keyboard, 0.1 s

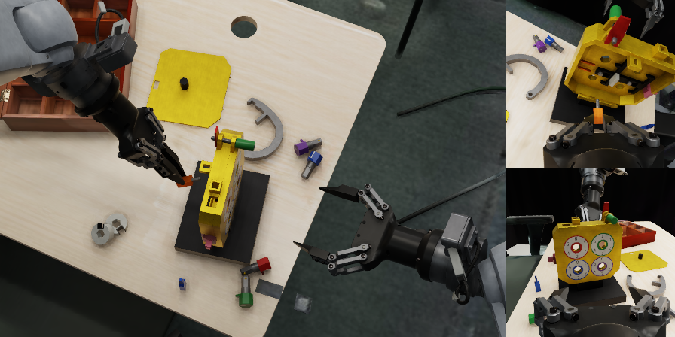R 81 898 304, -84 36 41, 44 0 90, 90. L -109 923 373, 55 75 -36, -7 -39 -92, 13. Camera 1015, 0 92 39, 100 0 0

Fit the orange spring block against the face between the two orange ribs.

L> d2 r1 w1 k2 q3 l1 x13
